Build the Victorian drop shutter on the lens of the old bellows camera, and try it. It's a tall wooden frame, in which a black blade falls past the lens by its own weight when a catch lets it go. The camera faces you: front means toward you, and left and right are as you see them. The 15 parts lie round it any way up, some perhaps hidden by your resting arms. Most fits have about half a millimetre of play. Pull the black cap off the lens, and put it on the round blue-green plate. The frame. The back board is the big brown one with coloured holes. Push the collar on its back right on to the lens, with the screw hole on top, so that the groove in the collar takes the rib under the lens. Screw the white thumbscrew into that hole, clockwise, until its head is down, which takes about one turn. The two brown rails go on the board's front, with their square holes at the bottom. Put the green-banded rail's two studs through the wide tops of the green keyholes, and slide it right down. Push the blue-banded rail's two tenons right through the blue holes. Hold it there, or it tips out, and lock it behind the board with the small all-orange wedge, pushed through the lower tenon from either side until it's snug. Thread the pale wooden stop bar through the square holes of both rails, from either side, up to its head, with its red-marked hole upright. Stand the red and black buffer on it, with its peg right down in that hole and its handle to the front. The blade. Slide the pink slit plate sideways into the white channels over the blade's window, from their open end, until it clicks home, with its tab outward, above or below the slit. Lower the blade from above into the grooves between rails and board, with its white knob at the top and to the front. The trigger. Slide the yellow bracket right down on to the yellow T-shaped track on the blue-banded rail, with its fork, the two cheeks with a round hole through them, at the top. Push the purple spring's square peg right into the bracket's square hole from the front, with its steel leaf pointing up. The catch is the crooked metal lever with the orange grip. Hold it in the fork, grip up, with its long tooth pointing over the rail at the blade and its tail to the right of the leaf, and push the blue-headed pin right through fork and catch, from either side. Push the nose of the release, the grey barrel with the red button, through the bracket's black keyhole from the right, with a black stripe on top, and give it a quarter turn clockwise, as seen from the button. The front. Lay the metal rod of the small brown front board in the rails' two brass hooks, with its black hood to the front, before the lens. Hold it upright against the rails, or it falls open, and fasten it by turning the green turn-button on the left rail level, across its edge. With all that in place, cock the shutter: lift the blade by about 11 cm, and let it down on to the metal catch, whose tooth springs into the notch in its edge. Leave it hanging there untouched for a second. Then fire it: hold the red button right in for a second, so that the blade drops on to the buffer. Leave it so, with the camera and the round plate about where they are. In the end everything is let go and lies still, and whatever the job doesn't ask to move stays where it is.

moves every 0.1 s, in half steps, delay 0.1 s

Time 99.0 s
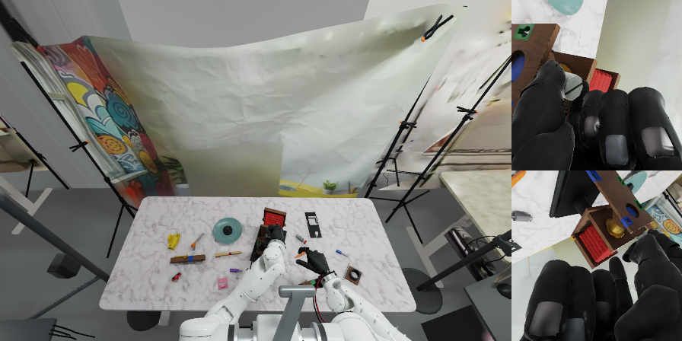C547 R554768363406519529471501404026e636731256 L518768391457585530542490590022e464768299

L496498500502528499490
L496500501500530500490
L496500501500530500490
L496498501500516500490
hold
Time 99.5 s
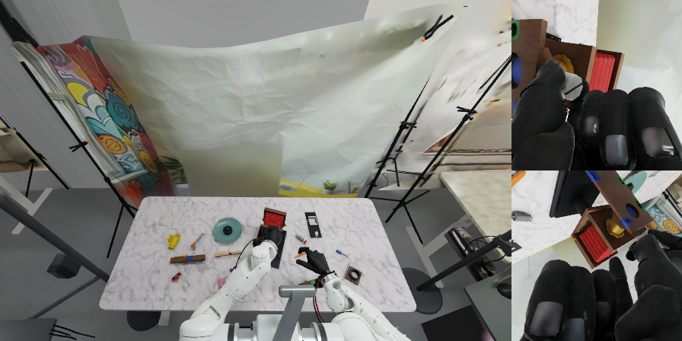C547 R554768363406519529471501404026e636731256 L518769391466586539562489578022e453768299

Le492496507
Le492496507
hold
hold
hold
